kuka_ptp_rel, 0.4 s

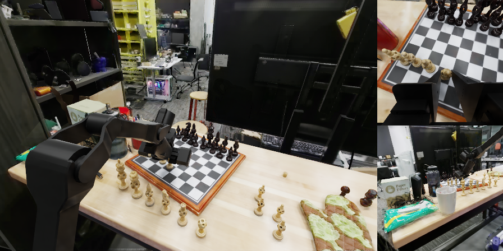R joints 5 116 83 -22 0 0, 509 44 67, 57 5 -82, 9 -100 0, 19. Camera 13 -218 524, 82 31 -48, 38 -93 4

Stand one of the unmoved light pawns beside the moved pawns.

PTP_REL {A1 -0.24, A2 -0.45, A3 0.64, A4 -1.13, A5 -0.18, A6 -0.20}
GRIP(0.0)
